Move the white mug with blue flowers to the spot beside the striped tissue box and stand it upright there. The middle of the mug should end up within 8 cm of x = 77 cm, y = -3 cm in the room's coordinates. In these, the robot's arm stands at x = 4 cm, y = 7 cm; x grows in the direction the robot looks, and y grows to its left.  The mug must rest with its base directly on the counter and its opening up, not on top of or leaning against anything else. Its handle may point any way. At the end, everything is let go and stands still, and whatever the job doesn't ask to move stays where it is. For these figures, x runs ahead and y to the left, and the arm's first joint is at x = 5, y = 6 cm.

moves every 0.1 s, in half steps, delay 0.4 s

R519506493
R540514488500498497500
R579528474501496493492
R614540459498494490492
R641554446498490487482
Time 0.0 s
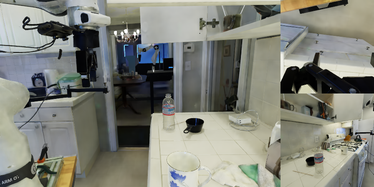C513 R460520378496600502495497600089e348460349

R658562439498488485488
R665570437497486482478
R666572439496484480488
R661576442494484479479
R658580445494482476490
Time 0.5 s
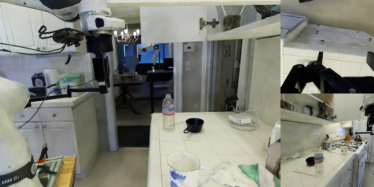C513 R478527374504600503492497600068e357454350

R639580452494484479490
R621582457495486482500
R590574468493488486500
R568564477494490489500
R544540486495492493500
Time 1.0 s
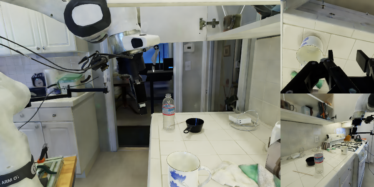C513 R507544365520598504482499598047e379445353

R529518488497494495500
R518500489498496496500
R514490491
R511488491
R509488492
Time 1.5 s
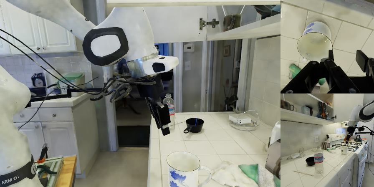C513 R516555362524597503479502598046e393443354

R508490494
R504494496
hold
hold
hold
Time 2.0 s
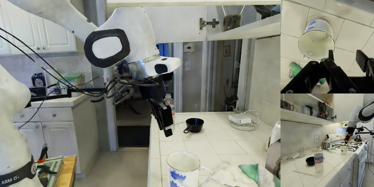C513 R517554361525597503478502598046e394443354

hold
R507524498
R515550492
R524586491
R528616493499500504500
R528624498
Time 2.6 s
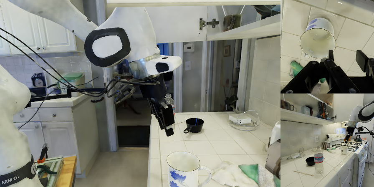C513 R518553361526597503477503597046e396443355

R528620501
R524592503502502504486
R521568503503502503486
R519540503501502501460
R514522502503502500468
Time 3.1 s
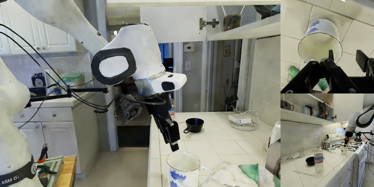C513 R522569360525597502477504597046e406443356

R510510504503502500469
R506506502503504500478
R503506503504504501488
R503506503504504501493
R502506504501502501493
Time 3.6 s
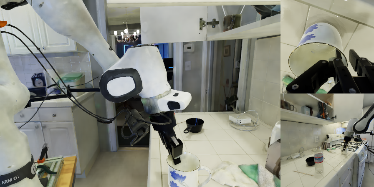C513 R524577360525597501476505597012e416445358

R502508504501500501493
R500508503
R500508503
R499508501
R499508501
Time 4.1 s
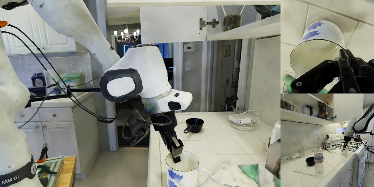C513 R524577360525597502477503597007e417445358

R499508501
R499508501
R505486507
R512466513
R539444537
R565422560499504501493
R593418582499506501493
R609424594497508500493
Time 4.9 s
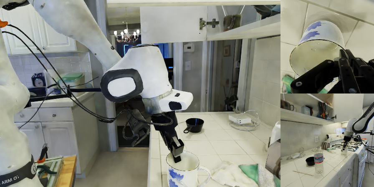C513 R525577360525597503477503597007e417445359

R621444596497508500493
R628464594496510502493
R634482589495510503493
R640494586495510503493
R639506575493510502493
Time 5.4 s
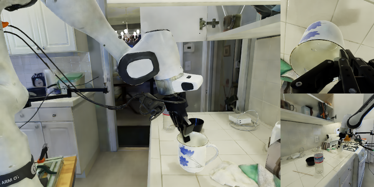C513 R539565376526597505478501597007e422447362

R636512564494510500493
R615512545494508500493
R597508529494508500493
R564496512494506500493
R541486499496506502493
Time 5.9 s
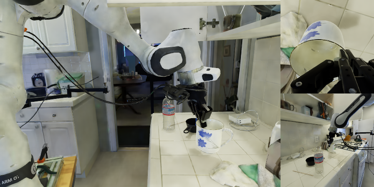C513 R561566394525597504481501598007e438455369

R521476492496506502493
R511472488497506500493
R506470487497506500493
R502472486497506500493
R501476487
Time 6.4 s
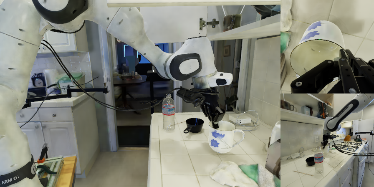C513 R572571399525597503481502598007e449463374

R498482487
R494488492
R491492498
R492496501
R493498502
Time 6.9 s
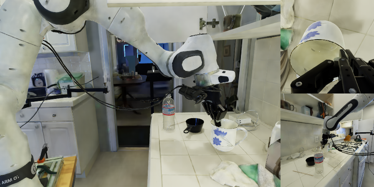C513 R574568398525597501484503599008e449463374

R493502502
R493504499
R494504498
R496502499
hold
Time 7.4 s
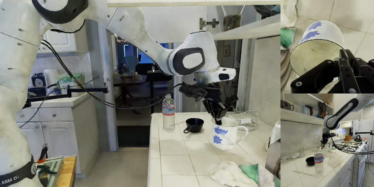C513 R573567398525597501484503599008e449463373

hold
hold
hold
hold
hold
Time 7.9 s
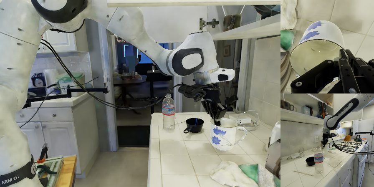C513 R572567398524597501484503599008e449462373

R503522500
R503544500
R503558500
R507566501
R511558502
R514548502
R514532502
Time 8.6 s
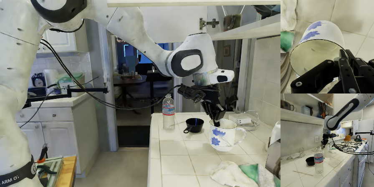C513 R571571397524597501484503599008e449463373

R514520502
R514514502500500500535
R514510502500500500535
R514510502500500500533
R513512503500500500523
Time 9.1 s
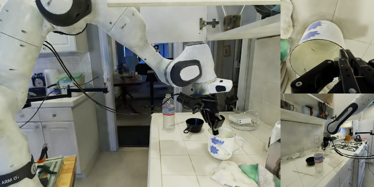C513 R571577397524597501484503599008e451464374

R511512502500500500513
R510512501
R507510501
R504504501
hold
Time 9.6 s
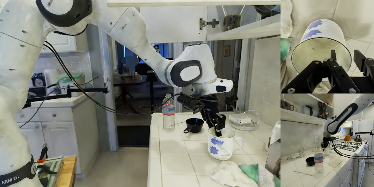C513 R572577398524597501484503599042e451465374

hold
R499496501
R497498500
R496498499
R487468499
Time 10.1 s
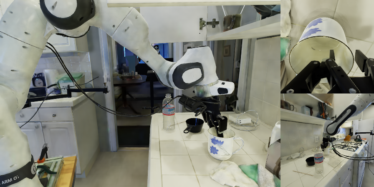C513 R573579398525597501484503599042e452466374

R480438498
R467394498
R453360496
R445358496
R442372494
R449418495
R456462493
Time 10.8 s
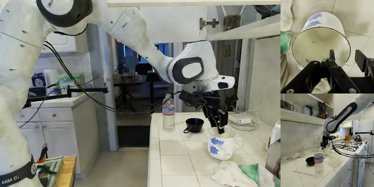C513 R573566398526596502484502599042e448462373

R463494494
R469508496
R471508496
R476502497
R479498497
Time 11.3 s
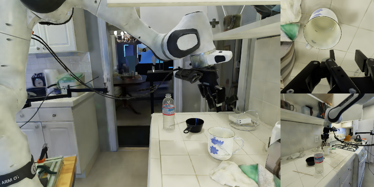C513 R570552398526597503484502599042e441456371

R483494495
R488494495
R494494495
R498498496
hold
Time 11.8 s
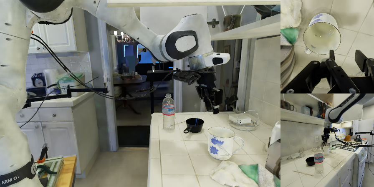C513 R567554398524597502483503599042e440456371

R503504500
R504504501
R504502501
R504502501
R504502501
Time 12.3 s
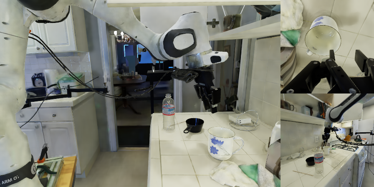C513 R566553397524597501484503599042e439455370

R504502501
R504502501
R504502501
R504502501
R504502501
R504502501
R504502501
R504502501
R504502501
R504500501
R506500502
R506498502
R506498502
R504498501
R504498501
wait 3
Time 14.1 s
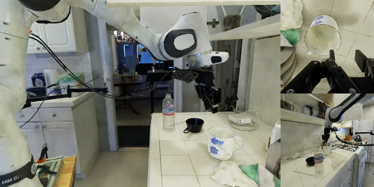C513 R566553398524597501484503599042e439455371

done
